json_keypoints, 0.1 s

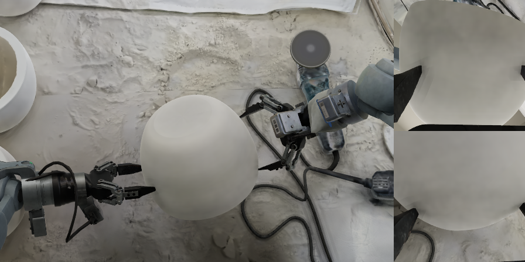R 372 -175 214, 2 78 -62, 99 8 14, 101. L 356 21 205, -11 -98 -17, 60 7 -79, 101. Camera 91 -2 1461, 26 -7 -96, -25 -97 0
{"right": {"points": [369.2, -269.2, 288.7, 311.8, -180.1, 205.9, 431.6, -170.1, 222.5]}, "left": {"points": [368.2, 138.9, 225.3, 392.2, 25.6, 157.1, 318.9, 17.0, 253.5]}}

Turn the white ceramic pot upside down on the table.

{"right": {"points": [371.7, -246.5, 292.1, 314.9, -155.3, 211.2, 433.8, -143.1, 232.6]}, "left": {"points": [375.2, 116.6, 236.1, 398.4, -0.3, 173.8, 321.8, -2.6, 267.9]}}
